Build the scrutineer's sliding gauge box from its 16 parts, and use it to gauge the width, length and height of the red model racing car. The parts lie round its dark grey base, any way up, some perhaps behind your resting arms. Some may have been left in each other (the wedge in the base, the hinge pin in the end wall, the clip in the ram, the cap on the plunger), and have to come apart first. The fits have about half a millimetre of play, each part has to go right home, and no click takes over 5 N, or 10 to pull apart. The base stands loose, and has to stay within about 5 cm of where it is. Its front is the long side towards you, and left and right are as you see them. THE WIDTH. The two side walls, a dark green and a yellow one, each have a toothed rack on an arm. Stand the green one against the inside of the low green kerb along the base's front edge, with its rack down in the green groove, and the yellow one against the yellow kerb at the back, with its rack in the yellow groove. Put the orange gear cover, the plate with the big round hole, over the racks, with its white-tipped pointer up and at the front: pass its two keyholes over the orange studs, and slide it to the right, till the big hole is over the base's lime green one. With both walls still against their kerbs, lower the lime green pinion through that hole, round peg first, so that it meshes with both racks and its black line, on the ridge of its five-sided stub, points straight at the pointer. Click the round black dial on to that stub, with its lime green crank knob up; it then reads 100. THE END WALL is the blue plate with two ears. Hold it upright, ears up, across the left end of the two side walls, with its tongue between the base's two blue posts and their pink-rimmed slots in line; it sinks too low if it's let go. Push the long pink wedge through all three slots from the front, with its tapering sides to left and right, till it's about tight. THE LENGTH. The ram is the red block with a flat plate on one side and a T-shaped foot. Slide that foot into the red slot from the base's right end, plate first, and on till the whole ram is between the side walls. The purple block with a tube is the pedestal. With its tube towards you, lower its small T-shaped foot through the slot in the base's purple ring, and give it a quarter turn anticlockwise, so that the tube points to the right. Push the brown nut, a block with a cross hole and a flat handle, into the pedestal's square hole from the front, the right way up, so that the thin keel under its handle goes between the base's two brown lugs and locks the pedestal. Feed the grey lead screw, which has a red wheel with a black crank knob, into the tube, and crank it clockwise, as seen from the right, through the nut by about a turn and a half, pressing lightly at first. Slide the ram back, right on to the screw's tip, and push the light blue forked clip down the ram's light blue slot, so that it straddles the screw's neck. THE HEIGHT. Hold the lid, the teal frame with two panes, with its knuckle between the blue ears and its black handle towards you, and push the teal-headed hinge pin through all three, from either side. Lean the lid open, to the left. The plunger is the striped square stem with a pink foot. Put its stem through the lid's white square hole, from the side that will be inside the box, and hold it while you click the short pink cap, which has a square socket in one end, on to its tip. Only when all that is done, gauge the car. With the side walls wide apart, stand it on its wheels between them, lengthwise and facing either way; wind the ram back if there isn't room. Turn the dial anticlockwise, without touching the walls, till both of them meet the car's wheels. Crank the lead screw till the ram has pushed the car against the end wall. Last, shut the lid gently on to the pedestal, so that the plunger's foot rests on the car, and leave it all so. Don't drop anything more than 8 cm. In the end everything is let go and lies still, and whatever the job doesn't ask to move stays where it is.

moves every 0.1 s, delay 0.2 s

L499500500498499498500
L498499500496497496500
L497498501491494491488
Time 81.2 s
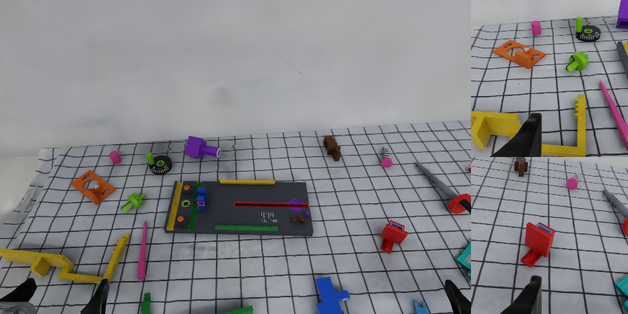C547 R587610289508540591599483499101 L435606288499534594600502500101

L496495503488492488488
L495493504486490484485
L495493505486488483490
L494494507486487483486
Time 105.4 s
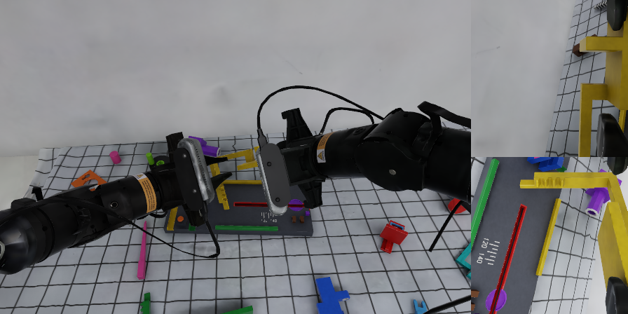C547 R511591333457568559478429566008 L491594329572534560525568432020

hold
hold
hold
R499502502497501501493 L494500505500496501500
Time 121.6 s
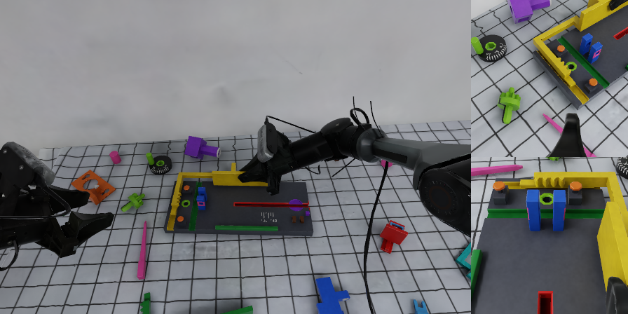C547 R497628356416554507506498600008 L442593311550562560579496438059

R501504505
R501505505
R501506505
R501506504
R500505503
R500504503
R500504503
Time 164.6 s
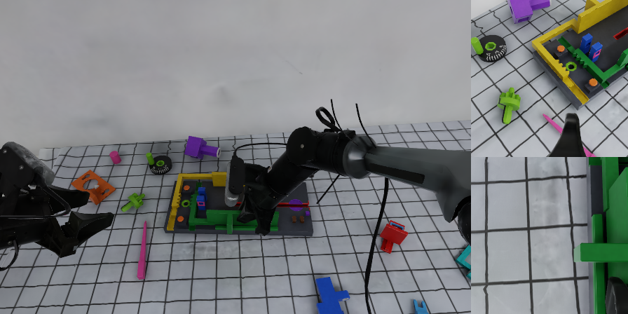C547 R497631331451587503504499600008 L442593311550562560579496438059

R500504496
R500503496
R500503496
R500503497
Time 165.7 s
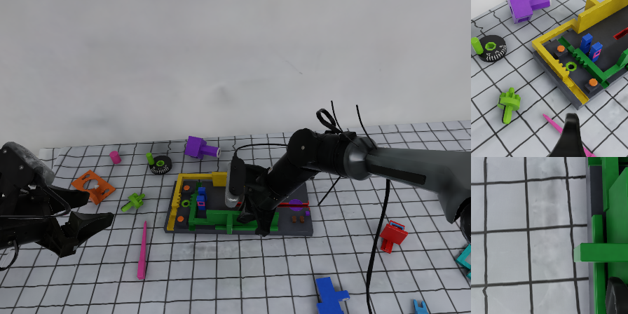C547 R497631331450587504505498600008 L442593311550562560579496438059

R500502498
R500502498
R500502498
R500502498
R500502498
R500502498
R500502498
R500501498
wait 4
R501501499
hold
R502501500
R503500500
R504500501499500499493
R504500501
R505499501
R505499501
R504499501
R504499501
R504499501
R504499501
R504499502
R503499502
R503499502
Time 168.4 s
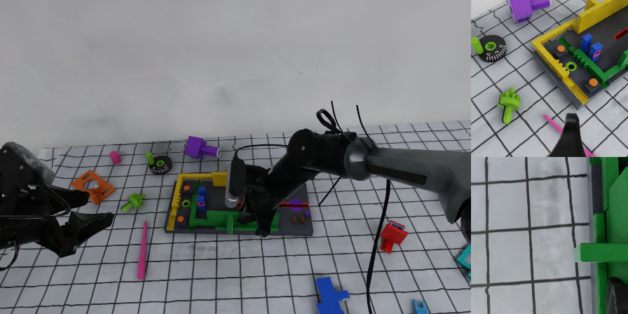C547 R497632330451587503505499600008 L442593311550562560579496438059

R502498502
R501498502
R501498501
R501498501
R501498501
R501498501
R501499501
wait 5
R500500500 L497499506501497500495
R499500500 L495498512502494500495
R499501500501500500493 L489494524503487500483
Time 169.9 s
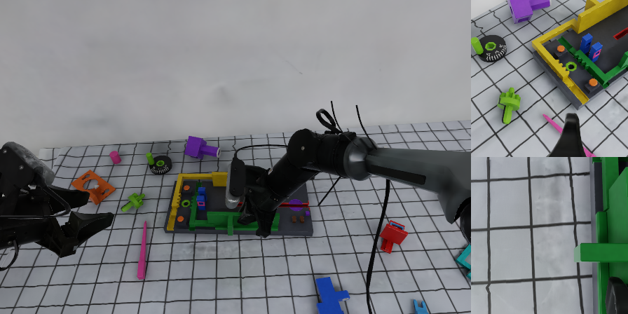C547 R497632330451587503504499600008 L442593312550562561579497439057

R498502499 L484491535504481499485
R498502499 L481488540505477497480
R499502499 L480486542506476496487
R499502499 L480489540505476495493
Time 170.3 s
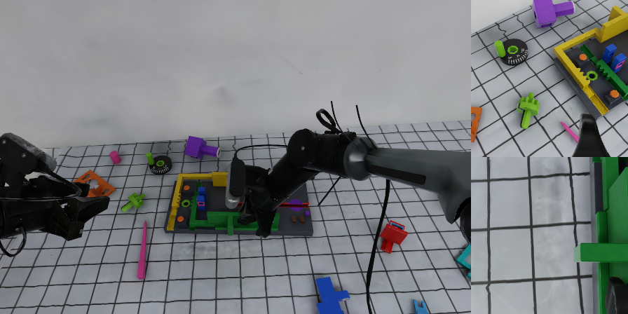C547 R497632330451587503504499600008 L439591320540560569587498451035

R499502499 L480491538504476494500
R499502499501500500514 L481500536502476493500
R498502499501500500510 L481506535501476492500
R501499500501500500507 L482515532499476492500
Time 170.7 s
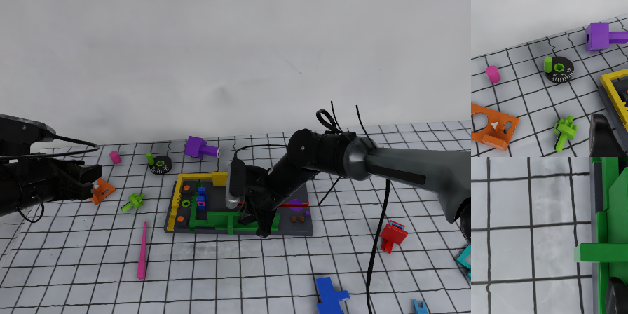C547 R497632330451587503504499600009 L433590332524556580597495474029

R501493503 L482520530497476492500
R504484503 L483524527496475493500
R508477503 L483526525497475494500
R515469505502501502508 L484527522497475496500
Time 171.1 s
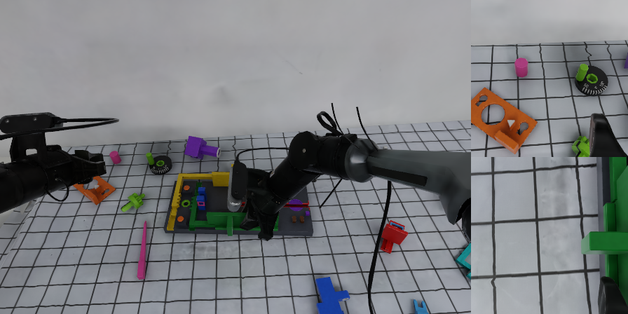C547 R500631329452588502504500600017 L428598343506558581599485504029

R521465506502503503508 L484528519497476497500
R527465508502506504526 L487525514498478498500
R529466510503508505522 L488522510499479499500
R529468510503509506511 L490519508499482500500
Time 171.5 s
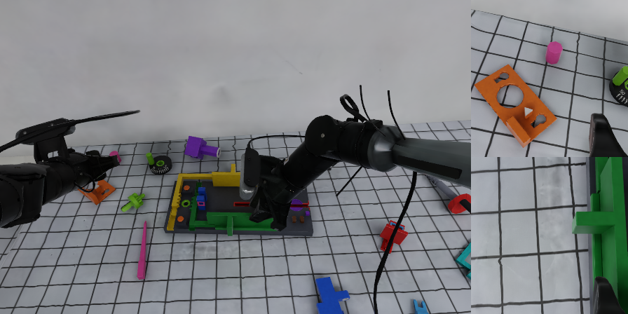C547 R506622330451587504507499600035 L425608349490562578595482526029

R528468509503509507515 L491517506500482501500
R529468507503509508514 L492516504500483502500
R530468506503509508507 L492516502500483503500
R532469504503510508500 L492516500501483504500
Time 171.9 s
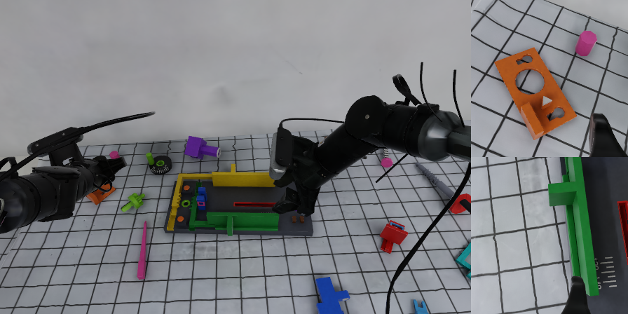C547 R519612332447584512518498598059 L422616351473564572587484546029

R533471503503511508500 L492516499501483505500
R533472502503511508500 L493515498502483505500
R534475500503511508500 L494512496502484506500
R535477498503512509500 L494511494503484507500
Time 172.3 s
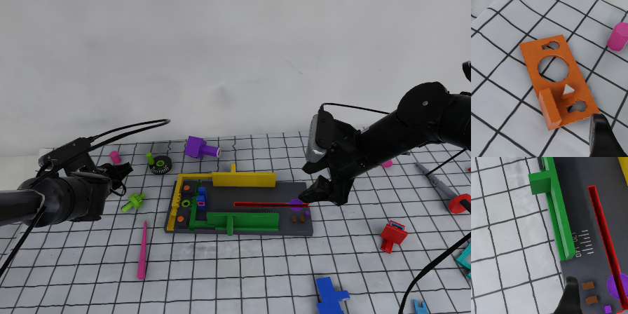C547 R532604332443580520530498595059 L420623350458563565578489561029

R536478497503512509500 L494509493503484508500
R536479495504513509500 L495508492504485509500
R536479493504514509500 L496506491504486510500
R534480493504514508500 L497504490504487510500
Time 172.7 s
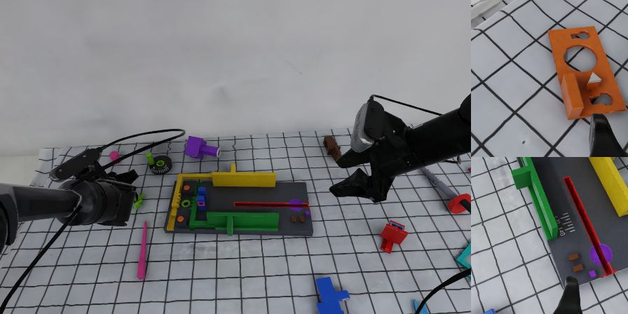C547 R545599330440575530544499590059 L419628347443559558568494573029

R534480491505514509500 L497501492504489509500
R534481489506515509500 L498498493504491508500
R528483490506513508500 L498496495504494506500
R526484489507514508500 L499495497503496504500
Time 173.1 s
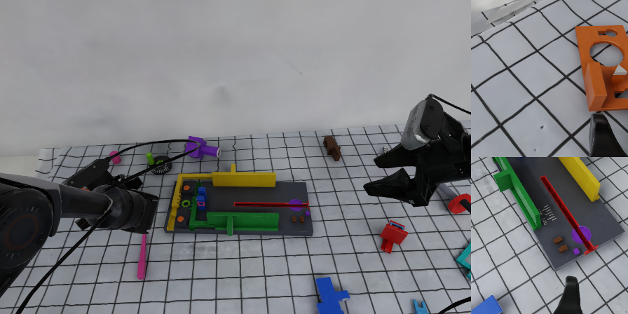C547 R556594326440569540557501582059 L419630345433553553561498579029

R524485489507514507500 L499495499502498503500
R522486490507513507500 L499495500502499502500
R519487492507511506500 L499495501
R515488494507510505500 L500495501
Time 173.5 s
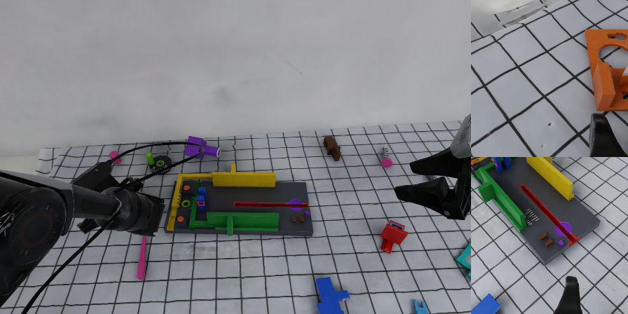C547 R566591320443562555570501572059 L419630344431551551558498581029

R512489495506508504500 L500496501
R510490497505507503500 L500497501
R508491498505506503500 L500498501
R507492499505505503500
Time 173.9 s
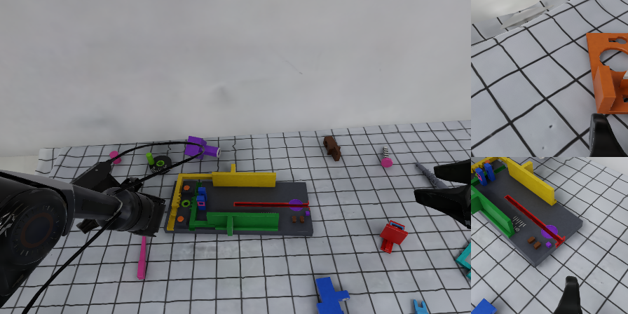C547 R570589318446558561576501566059 L418630344430549551558497582029

R506492499505505503500
R506492499505505502500
R506492499505505502500
R504493501504504502500
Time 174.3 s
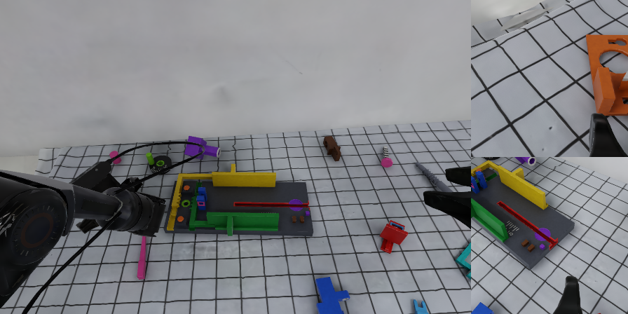C547 R572588316449554567579500561059 L418629344430549552558497581029

R502493503503502501500
R501494504
R501494504
R501494504
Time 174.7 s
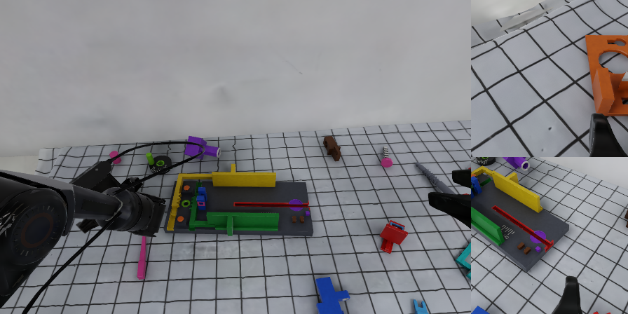C547 R573588315450553568581500559059 L418629344430549552558498581029

R501494504
R501494503
R501495503
R501497502
R501498501
hold
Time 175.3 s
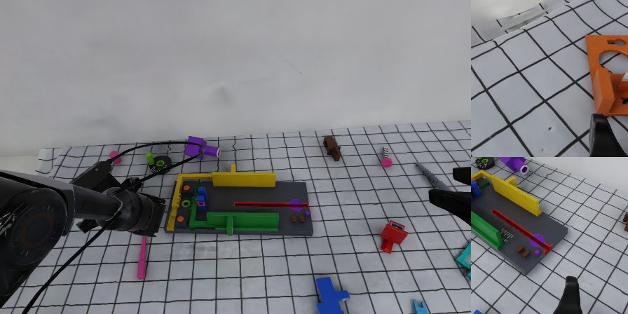C547 R573587316450552569581500559059 L418629344430549552558498581029

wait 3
L497502502
L494504505
L486508510
L480512515500501500500
L476516517
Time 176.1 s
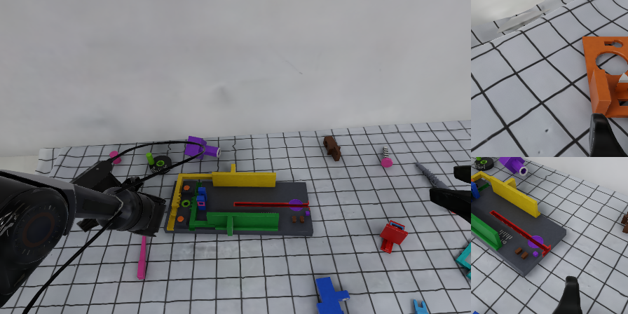C547 R573587316450552569581499559059 L418630346430548553559497581029

L475518519
L479516516
L483514513500501499500
L489510508
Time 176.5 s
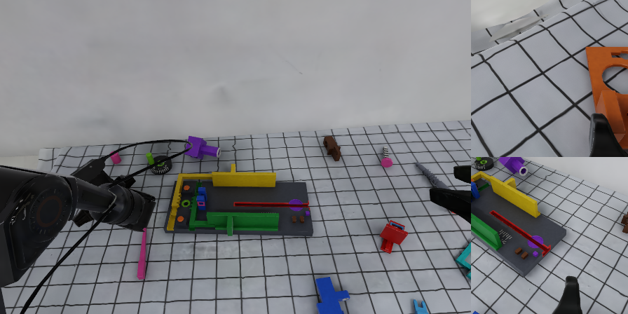C547 R573587316450552569581499559059 L410635352430548553559497580029

L492508505
L495505503
L497504501
L498504500
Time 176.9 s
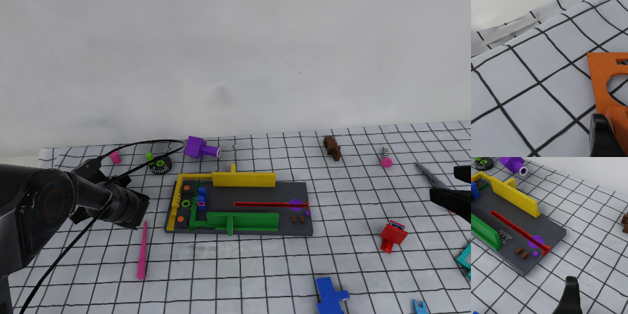C547 R573587316450552569581499559059 L408636354430547554560497580029

L498504499
L498504499499499499472
L498504499499499499472
L498503499499499499486
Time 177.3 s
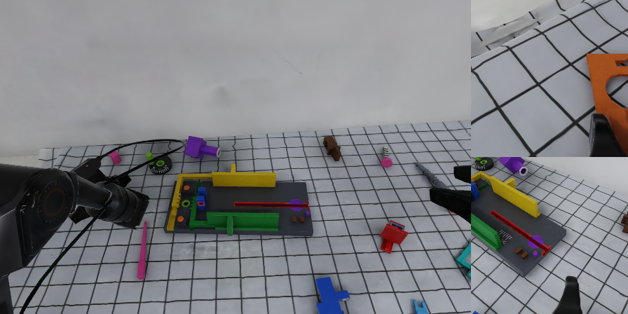C547 R573587316450552569581499559059 L408636354431547554560497580015

L498503498499500499491
L498503498499500500491
L499503498499500500491
L500497498
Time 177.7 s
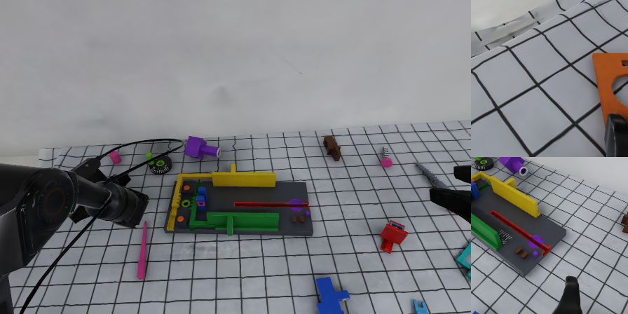C547 R573587316450552569581499559059 L407636354431547554560497580010

L500492498
L500483498
L500474498
L500476499
L499482499
